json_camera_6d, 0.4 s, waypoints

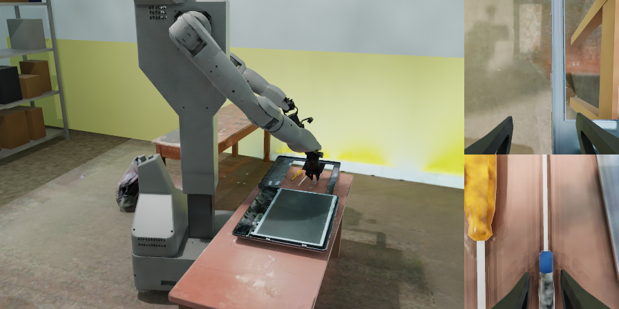R 428 123 2190, 20 72 66, 88 16 -44, 28. L 408 -92 2483, 41 89 19, -31 33 -89, 57. Base. Camera 893, 0 -94 -34
{"right": {"position": [0.428, 0.123, 2.190], "rotation": [0.422, -0.675, 0.605, 0.884, 0.159, -0.440], "gripper": 0.028}, "left": {"position": [0.408, -0.092, 2.483], "rotation": [0.856, -0.305, -0.418, -0.315, 0.334, -0.888], "gripper": 0.057}, "base": [0.000, 0.000, 0.000]}

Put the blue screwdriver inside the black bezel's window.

{"right": {"position": [0.423, 0.116, 2.194], "rotation": [0.416, -0.677, 0.608, 0.889, 0.161, -0.428], "gripper": 0.028}, "left": {"position": [0.408, -0.092, 2.483], "rotation": [0.855, -0.307, -0.417, -0.314, 0.334, -0.889], "gripper": 0.058}, "base": [0.000, 0.000, 0.000]}
